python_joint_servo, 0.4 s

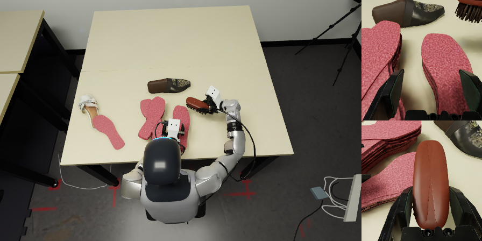R joints -66 -57 23 34 32 29 70, 387 -161 153, 42 72 -56, 85 -52 -3, 43. L joints -45 4 -34 -28 -65 62 86, 314 -24 114, 91 -11 -41, -16 -98 -9, 69. Camera -139 -43 1031, 46 -1 -89, -5 -100 -1
right.servo_j([-1.155, -0.990, 0.406, 0.599, 0.552, 0.514, 1.230])
right.gripper.move(0.043)
left.servo_j([-0.793, 0.076, -0.600, -0.487, -1.131, 1.080, 1.498])
left.gripper.move(0.069)

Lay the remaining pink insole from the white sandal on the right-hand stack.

right.servo_j([-1.105, -1.070, 0.403, 0.682, 0.528, 0.353, 1.378])
right.gripper.move(0.000)
left.servo_j([-0.712, 0.169, -0.394, -0.613, -1.103, 1.183, 1.390])
left.gripper.move(0.070)
